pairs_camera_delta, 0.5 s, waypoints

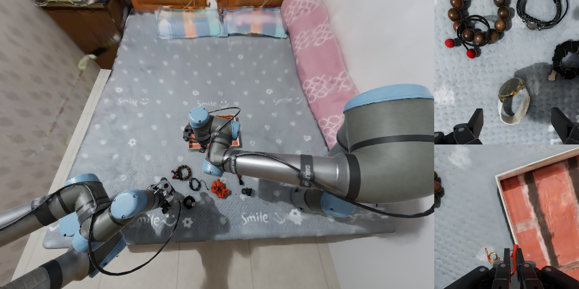R -70 10 727, -2 35 94, 21 -91 35, 10. L -268 278 635, -2 35 94, 68 69 -24, 87. Camera 766, 2 -35 -94

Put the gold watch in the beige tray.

R: position x=-5 y=-131 z=+57 rotation rx=-0.1 ry=+3.0 rz=+6.6 grip=-10 | L: position x=+0 y=+0 z=+0 rotation rx=+0.0 ry=+0.0 rz=+0.1
